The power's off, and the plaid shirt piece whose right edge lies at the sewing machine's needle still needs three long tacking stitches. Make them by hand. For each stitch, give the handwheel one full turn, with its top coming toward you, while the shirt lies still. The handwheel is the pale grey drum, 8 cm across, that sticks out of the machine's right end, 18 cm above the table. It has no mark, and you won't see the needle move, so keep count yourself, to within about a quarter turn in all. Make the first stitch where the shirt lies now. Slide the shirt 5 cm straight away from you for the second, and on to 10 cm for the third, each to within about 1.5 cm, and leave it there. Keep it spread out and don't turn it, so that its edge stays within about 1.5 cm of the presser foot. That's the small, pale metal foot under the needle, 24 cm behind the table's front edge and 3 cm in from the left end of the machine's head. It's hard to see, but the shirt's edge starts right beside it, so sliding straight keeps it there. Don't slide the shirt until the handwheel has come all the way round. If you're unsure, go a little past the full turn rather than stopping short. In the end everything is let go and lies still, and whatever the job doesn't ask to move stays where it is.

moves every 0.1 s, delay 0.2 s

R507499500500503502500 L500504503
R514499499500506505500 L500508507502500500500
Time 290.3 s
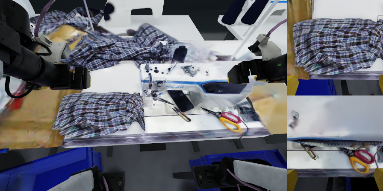C555 R588574323497590544600499508094 L441573312496589545600501507094

R524498499501511509500 L500515512
R527497499501513512500 L499519516504500500500
R530495499502514515500 L500519520507500501500
R530494500503515517500 L500519522509500501500
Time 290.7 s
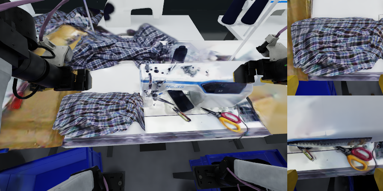C555 R595575323498590544600503498094 L440577314496590543600500507094

R530495500503516518500 L501517523510499501500
R529496501503515519500 L500515525511499501500
R529496502503516520500 L500516525512499501500
R529497503503516520500 L500517525512499501500
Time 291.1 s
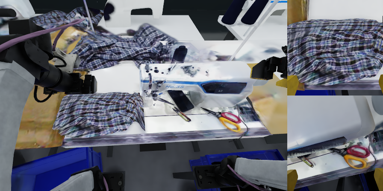C555 R611574323496588547595518475094 L441588320497589546600500507094

R529498505503517521500 L501517524512499501500
R528499506503517521500 L501515524512499501500
R528500508504518521500 L501515524512499501500
R528501508504518521500 L501516524512499501500
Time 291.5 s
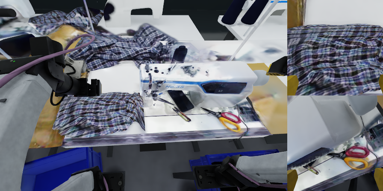C555 R625575324492586549584533457094 L441598325497586550600500506094

R528502510504519520500 L502517523512499501500
R529503513504519520500 L502518523511499501500
R528506516504520520500 L502519522511499501500
R528508518504520521500 L502520523511499500500
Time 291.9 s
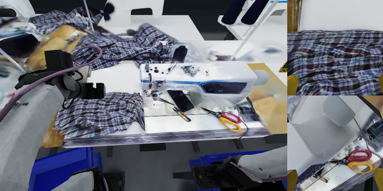C555 R636577326489584553570545444094 L442606329497583555600500506094

R527511522504521520500 L502524522510499500500
R527512525505521520500 L502524521510499500500
R523514527505520518500 L502522520510499501500
R519512527505519517500 L502518519510499501500
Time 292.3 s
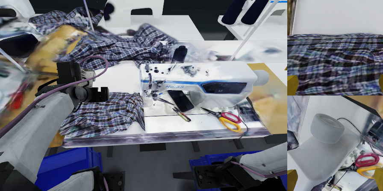C555 R647582331486582556547555431094 L443616332497580560600500506094

R514509523505516514500 L501511518509499501500
R509508521504514512500 L501508516509499501500
R504508519504511510500 L500506514508499500500
R502510517503509510500 L501507511506499500500
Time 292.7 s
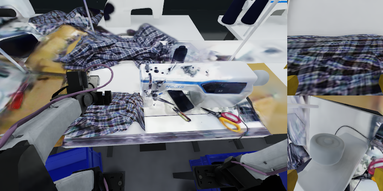C555 R653587338486579560526561425094 L444624336497577563600500506094

R499512516502507510500 L501506509505499500500
R498509515502505508500 L501504508505499500500
R497510513502505508500 L501504507504499500500
R496510512502504508500 L501505506504499500500
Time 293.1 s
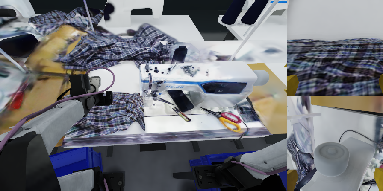C555 R656589341488577563514564424094 L444627338496575567600500506094

R495510511502504508500 L501506505503499500500
R495508511502503507500 L501505504
R495506509502502506500 L500503504
R495504507502500505500 L500501504
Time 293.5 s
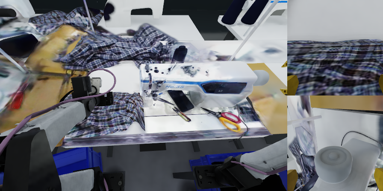C555 R656592343488576564507565424094 L444629338496573568600500506094

R495503506501499504500 L500500503
R494503505501499504500 L500501502
R494503505501499504500 L500501502
R494503504501499504500 L500501502
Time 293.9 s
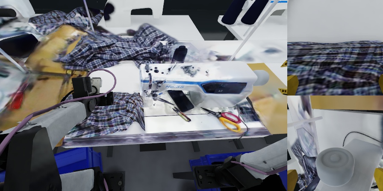C555 R656592344488575565505565424094 L444629339496572569600500506094

R495504504501499503500
R497504502
R498503501
hold
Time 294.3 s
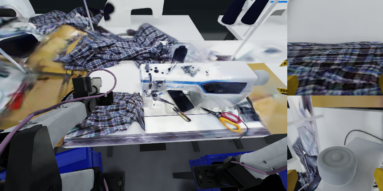C555 R655592345486575565504566425094 L444629339496572569600500506094

hold
hold
R496502501497500500500 L500505502500500500460
R493504503495500499500 L499510504500500500460
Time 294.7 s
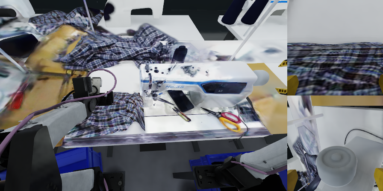C555 R655593345485574565503566425094 L444629340496572569600500507094

R488509506491500499500 L498516506500500500460
R486513507488500499500 L498517508501500500460
R487517507484501499500 L497517509502500500461
R489517507483502498500 L497516509502500500480
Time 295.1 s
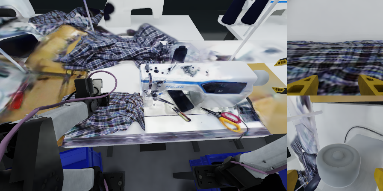C555 R650595348483577562505563423094 L444634340496573568600499507027

R492516506483503496500 L497514507
R494515503484503496500 L498512505503501501500
R498512500486504496500 L498509504503501501500
R501510499488504496500 L498506502503501501500
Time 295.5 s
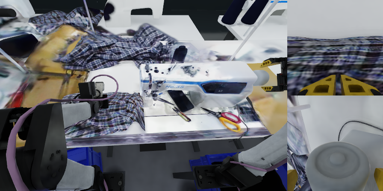C555 R645601353482584551506553415094 L444640341496574567600499507005

R503508497489504497500 L498504502
R503506498490503497500 L499503501
R503505498491502497500 L499504500
R503504496493502497500 L499505499
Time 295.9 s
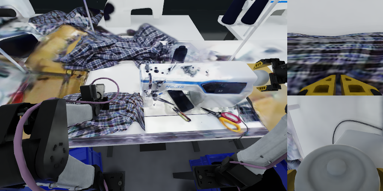C555 R644605355484589543505544410094 L444643342496572569600500507005

R502504496493502497500 L500506497
R502504497493502497500 L500508495
R503504498493501497500 L500509494
R503502497494501497500 L500509494
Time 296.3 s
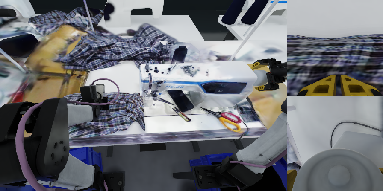C555 R643607356485591539505541409094 L444643342495571571600500507005

R504500495495501498500 L500508494497501499500
R504497493496502498500 L500508494496501499500
R504496494497502497500 L500508494496501500500
R504497494497501497500 L499508494496500500500
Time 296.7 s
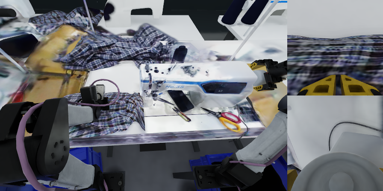C555 R643609357485592537506538408094 L444643342495569572600500507005

R504497494497501497500 L499508494496500500500
R503496495498501498500 L499508494496500500500
R503497497 L499507495497500499500
R502498498 L499507495497500499500
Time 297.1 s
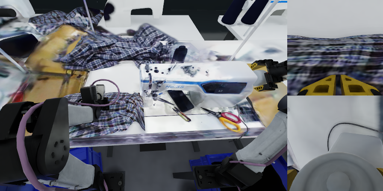C555 R643609356486593535505536407094 L444643342495570572600500506005

R501499499 L500507495497500499500
L500506495497500500500
L501506495497500500500
L501505495497500500500
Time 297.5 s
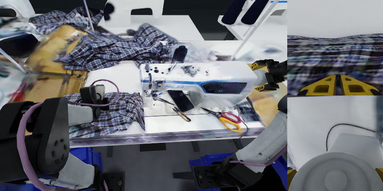C555 R644608356487593534505535406094 L444644342496570572600500506005

L501505495
L500504496
L500504496
L500504496
L500504497
L500504497
L500503497
L501503497
L501503497
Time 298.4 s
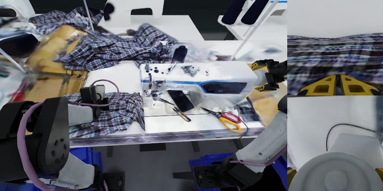C555 R644608356487593534505535406094 L444644342496570572600500505005

L500503497
L500502497
L500502498
L501502498
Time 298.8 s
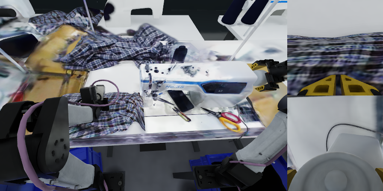C555 R644608356487593534505535406094 L444644342496570571600500505005

L501502498
L500501498
L500501498
hold
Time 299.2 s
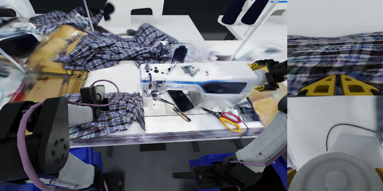C555 R644608356487593534505535406094 L444645341496571571600500505005

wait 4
R500499499500500500472 L500502499
R500499499500500500472 L500503499
R503495507507499499485 L500503499
R506490517515498498490 L500503499
R506487520523498498490 L500503500
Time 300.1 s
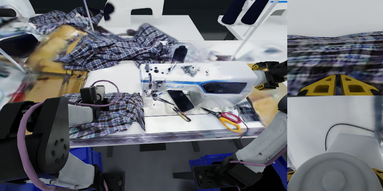C555 R644608355487593533505534406077 L444645341496571571600500506005

R506484523529498498490 L500503500
R506482523534497498490 L500503500
R506481522535497498490 L500503500
R505479521537497498490 L500502500
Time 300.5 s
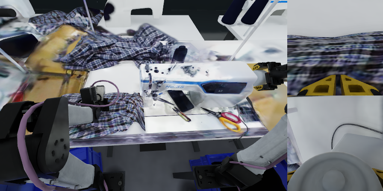C555 R644608356486588546505547412077 L444645341496570571600500506005

R505477520537498498490 L500503500
R505476518537498497490 L500503500
R505474516537498497490 L500503500
R505473515537498497490 L500503500
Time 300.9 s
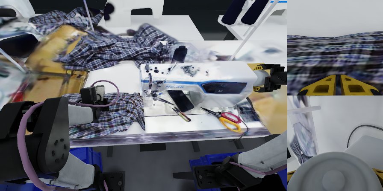C555 R644607357485570569504571429077 L444645341496570571600500506005

R505471513536498497490 L500503500
R505469511536499496490 L500503500
R504468509537499496490 L500503500
R503466507537499496490 L500503500
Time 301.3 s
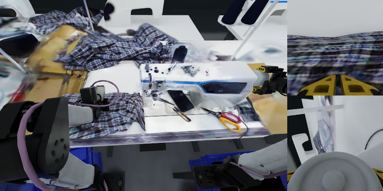C555 R644606358483546587502588453077 L444645341496570571600500506005

R503464504537499495490 L500503500
R500463502537498495490 L500503500
R498462499538497495490 L500503500
R498470497534497496490 L500502500
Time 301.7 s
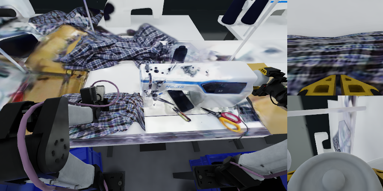C555 R644604358485520597501598480077 L444645341496570571600500506005

R497477496531498498490 L500503500
R498487497522498499490 L500503500
R499498498513499501490 L500503500
R500499498508499501518 L500503500
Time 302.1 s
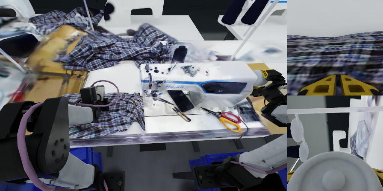C555 R644603358484495599499600505077 L444645341496570571600500506005

R500500497505499500518 L500503500
R500507497498499501513 L500502500
R501519498490499501500 L500503500
R501525493482500502500 L500503500
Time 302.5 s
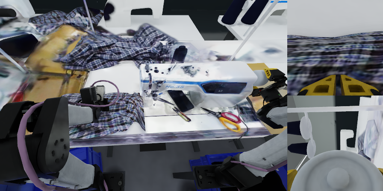C555 R643601358483487598498599512093 L444645341496570571600500506005

R498525489476499502500 L500502500
R495521482472498502500 L500503500
R495521478470498502500 L500503500
R497518477469499501500 L500502500
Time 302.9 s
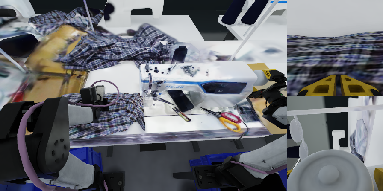C555 R644604356483502599496600497093 L444645341496570571600500506005

R498513478469499500500 L500502500
R499508481468499499500 L500503500
R499506481467500498500 L500503500
R500506485466500498500 L500503500
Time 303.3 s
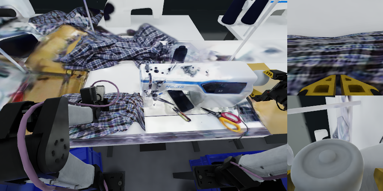C555 R643604351482528594496596471093 L444645341496570571600500506005

R498507487465500498500 L500502500
R497510491465500498500 L500503500
R495517496464499499500 L500503500
R495529497462500501500 L500503500
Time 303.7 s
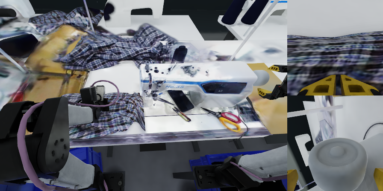C555 R645597349485555582501583445093 L444645341496570571600500506005

R497534497462500501500 L500502500
R497533497464500500500 L500503500
R498530497466500499500 L500503500
R498526494474500499500 L500502500
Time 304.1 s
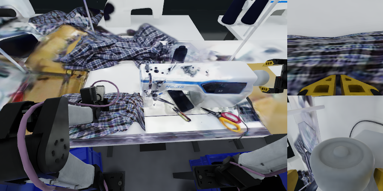C555 R644599352485575565502566425093 L444645341496570571600500506005

R499524493478500499500 L500503500
R500522493481500500500 L500502500
R503519498484500499500 L500502500
R502518502487499499500 L500503500
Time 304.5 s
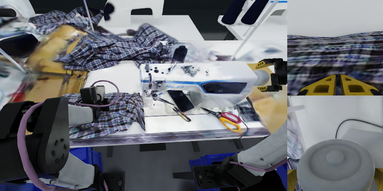C555 R643603353486588546503547412093 L444645341496570571600500506005

R501517502489499499500 L500502500
R503515503490499499500 L500503500
R503514503492500499500 L500503500
R503514501493500500500 L500503500
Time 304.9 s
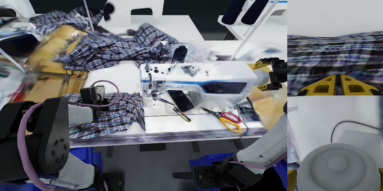C555 R643604355487591539505540409093 L444645341496570571600500506005

R502515499494500500500 L500503500
R502514499495500500500 L500503500
R502514500495500500500 L500503500
R502514500495500500500 L500503500
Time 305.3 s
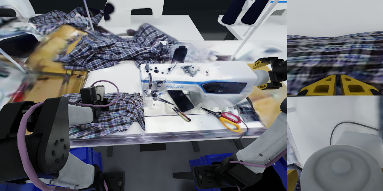C555 R644604355487592538506539408093 L444645341496570571600500506005

R502514500495500500500 L500503500
R502512501496500500500 L500503500
R501507500 L500502500
L500503500
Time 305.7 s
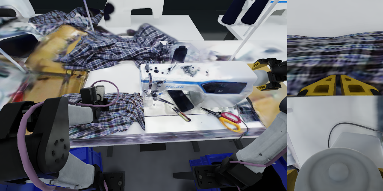C555 R644607355487593535505536407093 L444645341496570571600500506005

R501498500 L500503500
R501497500 L500503500
R500498501 L500503500
L500502500
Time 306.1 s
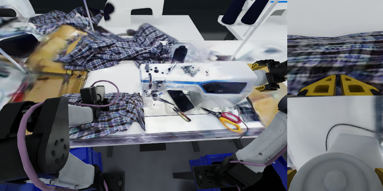C555 R644608355487593534506535406093 L444645341496570571600500506005

L500502500
L500503500
R500501500500500500472 L500502500
R500502500500500500472 L500501499
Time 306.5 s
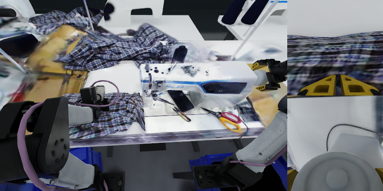C555 R644607356488593534506535407093 L444645341496570571600500506005

R503498508507499499485
R505494516515499499487
R505491520523498499487
R506488523529498499487
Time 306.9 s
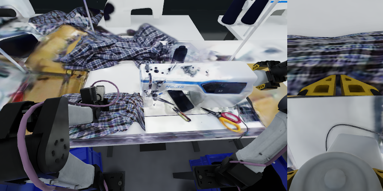C555 R644608355488593535506536407080 L444645341496570571600500506005

R506486522533498499490
R506484522536498499490
R505482521537498499490
R505480520538498499490
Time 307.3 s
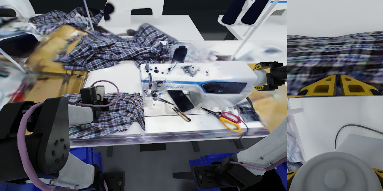C555 R644607356486585552505553415080 L444645341496571571600500506005

R505479518538498498490
R505477517538498498490
R505475515538498498490
R505474514538498497490
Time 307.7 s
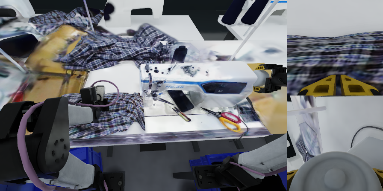C555 R644606357485565574504575434080 L444645341496571571600500506005

R504471512538498497490
R504469510538499497490
R503467508538499496490
R502466506537499496490
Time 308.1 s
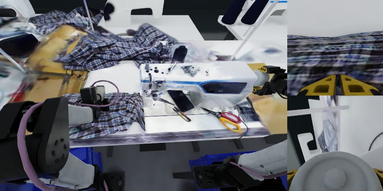C555 R644605357484540590502591460080 L444645341496571571600500506005

R500465503537499496490
R499464500537500496490
R498471499534500497490
R497477498530500498490
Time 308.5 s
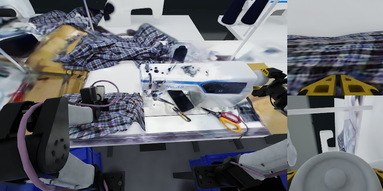C555 R644603358483509598500600490080 L444645341496571571600500506005

R498488499521500500490
R499499500512501501490
R499500499506501501516
R499501498503501501516
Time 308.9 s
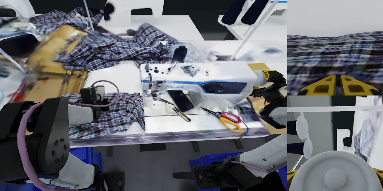C555 R644602358482490598499600510080 L444645341496571571600500506005

R499508498496501502512
R500512498491501501500
R499517492483500501500
R497519486476499502500
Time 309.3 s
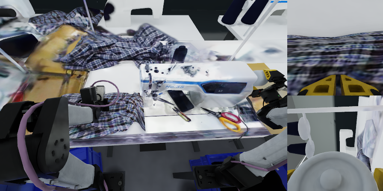C555 R645604358484490598497599510094 L444645341496571571600500506005

R495520479471498503500
R493520474469498503500
R493516472468497502500
R493513471468497502500
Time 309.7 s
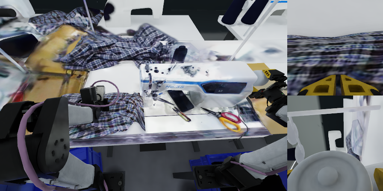C555 R644605356484508598497600491094 L444645341496571571600500506005

R494508473467498501500
R494504475467499499500
R495501479467500498500
R495498482468499497500
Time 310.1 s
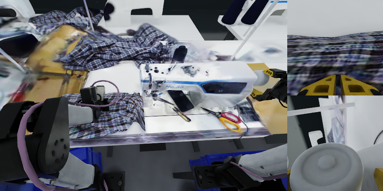C555 R645605351482535592497593463094 L444645341496571571600500506005

R494499487468499497500
R493504493468498498500
R493516495466499499500
R493521495465499500500
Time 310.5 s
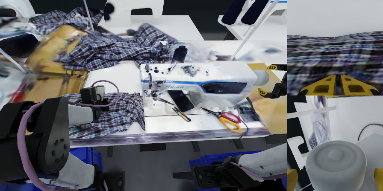C555 R646600350485560579500579439094 L444645341496571571600500506005

R494522495467500500500
R495518495469499499500
R496514491478500499500
R497512491481500499500
